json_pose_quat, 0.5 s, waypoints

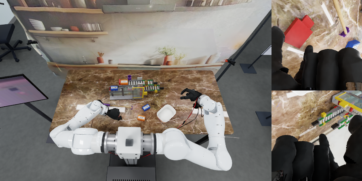R 400 -384 271, 13 93 -33, -84 28 47, 51, tips -8 -107 213, 5 -178 200, -24 -127 100, -12 -128 91, 9 -120 81. L 335 148 25, 26 -4 -97, -7 -100 2, 52, tips -40 112 206, -23 172 201, -28 125 101, -16 123 93, 2 118 86. Camera -164 -33 1264, 53 1 -85, 3 -100 0
{"right": {"position": [0.400, -0.384, 0.271], "rotation": [0.321, -0.360, 0.734, 0.479], "gripper": 0.051, "thumb": [-0.008, -0.107, 0.213], "index": [0.005, -0.178, 0.200], "middle": [-0.024, -0.127, 0.100], "ring": [-0.012, -0.128, 0.091], "little": [0.009, -0.120, 0.081]}, "left": {"position": [0.335, 0.148, 0.025], "rotation": [0.014, 0.991, -0.036, 0.130], "gripper": 0.052, "thumb": [-0.040, 0.112, 0.206], "index": [-0.023, 0.172, 0.201], "middle": [-0.028, 0.125, 0.101], "ring": [-0.016, 0.123, 0.093], "little": [0.002, 0.118, 0.086]}}

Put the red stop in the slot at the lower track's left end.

{"right": {"gripper": 0.050}, "left": {"position": [0.339, 0.147, 0.011], "rotation": [0.014, 0.991, -0.031, 0.130], "gripper": 0.054, "thumb": [-0.042, 0.110, 0.206]}}
